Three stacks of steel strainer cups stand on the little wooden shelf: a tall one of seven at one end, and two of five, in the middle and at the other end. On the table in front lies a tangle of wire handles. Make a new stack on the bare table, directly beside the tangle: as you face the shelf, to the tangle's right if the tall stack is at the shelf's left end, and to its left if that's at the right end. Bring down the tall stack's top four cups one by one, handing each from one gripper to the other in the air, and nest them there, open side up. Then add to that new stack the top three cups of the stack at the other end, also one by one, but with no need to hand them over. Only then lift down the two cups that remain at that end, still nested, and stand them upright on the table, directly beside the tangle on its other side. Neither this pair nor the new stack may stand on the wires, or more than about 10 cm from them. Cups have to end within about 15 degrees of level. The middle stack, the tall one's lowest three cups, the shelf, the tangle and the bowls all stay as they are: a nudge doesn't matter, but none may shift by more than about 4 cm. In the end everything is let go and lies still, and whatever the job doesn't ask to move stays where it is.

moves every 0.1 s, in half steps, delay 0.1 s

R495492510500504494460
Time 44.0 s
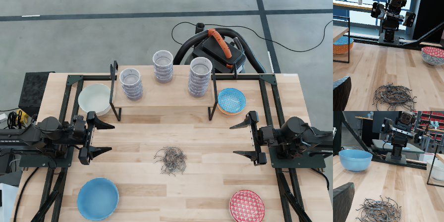C564 R552709326400500493493487599080 L449708327600508501502486401080

R490482521499508490460
R481458545497516480460
R472448562494520470479
R465434576492524465491
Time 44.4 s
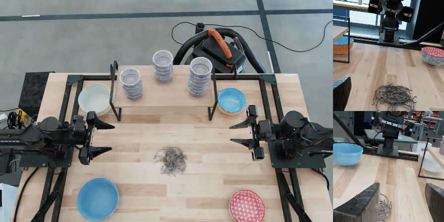C564 R549704332401511501500489599034 L449708327600508501502486401080

R464434580491528461500
R464432580489528461500
R464434582487530461500
R464434582487530463500
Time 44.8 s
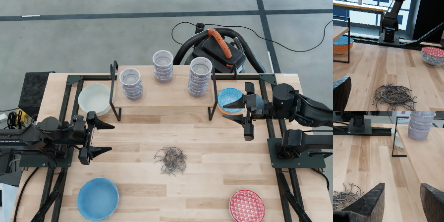C564 R542692348409538517516493599029 L449708327600508501502486401080

R464436582485530463500
R466430580482530465500
R466432580480530465500
R471442568482526471500
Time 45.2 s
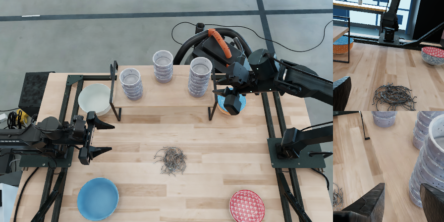C564 R535679364427563528534498594029 L449708327600508501502486401080

R474452558486522475500
R481466539489516483500
R490478525493512489500
R495490512496506496500
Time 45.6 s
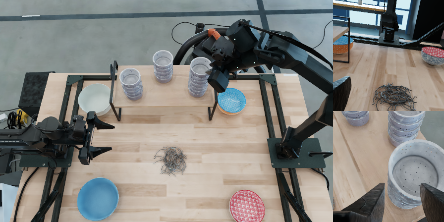C564 R531670374443576531547500588029 L449708327600508501502486401080

R500496506
hold
hold
hold
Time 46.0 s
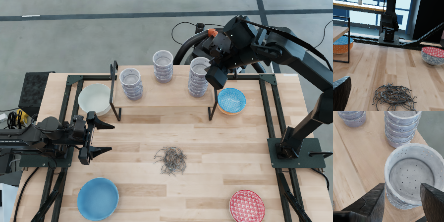C564 R530670375444577531549500587029 L449708327600508501502486401080

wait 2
R486514501500498500500
R472528502
R458542503500496500500
R454548505500494500500
R466544506
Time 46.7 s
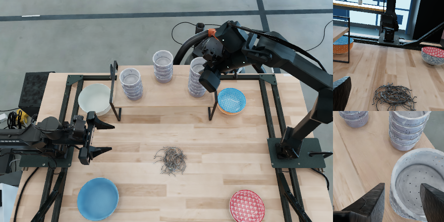C564 R525676376444577530547500588029 L449708327600508501502486401080

R482536505
R494520504
R498508502
hold
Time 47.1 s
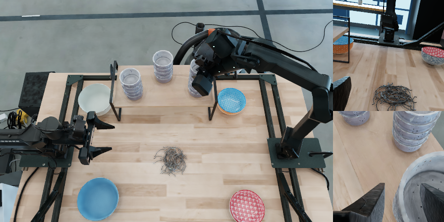C564 R521682376444577529546500589029 L449708327600508501502486401080

hold
R500498498500500500472
R500500498500500500472
R500498500502500500484
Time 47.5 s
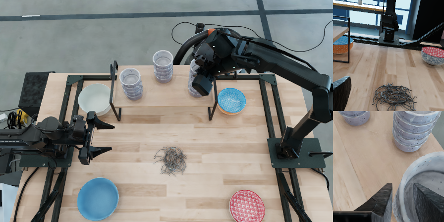C564 R521682376443577529546500589011 L449708327600508501502486401080

hold
hold
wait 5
R500482500 L514494505501500508460
R500464500 L529488510503498514460
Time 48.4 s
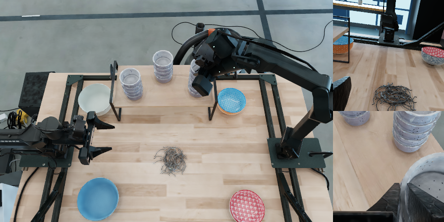C564 R521681376443577529546500589005 L450708327600509501502486401074

R497452490500498500496 L559472520506498528460
R493450481500494500496 L582462528507498541479
R482474449500484500496 L598454535509498547491
R470496420500474500496 L602460533508498551500
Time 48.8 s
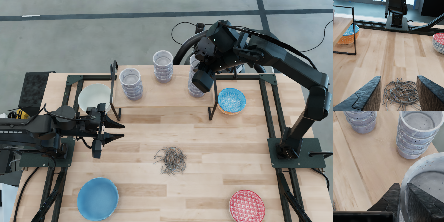C564 R520673374443577528543499590005 L462702332595531503506491401029

R459518395500468500496 L602458535506500553500
R458526389500466500496 L602456535506500553500
R458546389500466500496 L590462532505500546500
R461558395500466500496 L576466525503502540500
